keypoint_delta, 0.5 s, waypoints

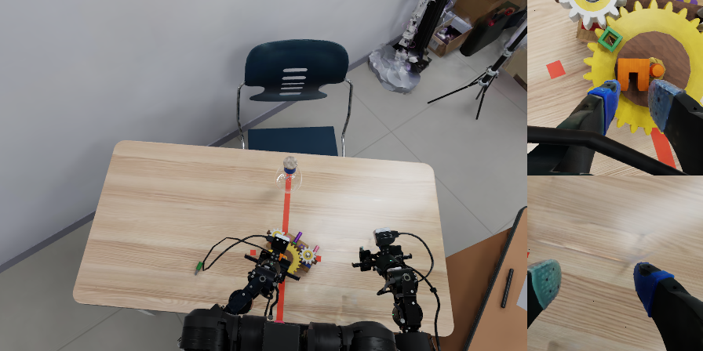R 329 1099 300, -10 77 63, 99 0 16, 50. L 53 1141 276, 23 85 48, 92 -2 -40, 21. Camera 1249, 1 90 44, 100 -1 0

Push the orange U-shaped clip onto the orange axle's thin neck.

R500499501495500499504501500 L492500504474500512513498494
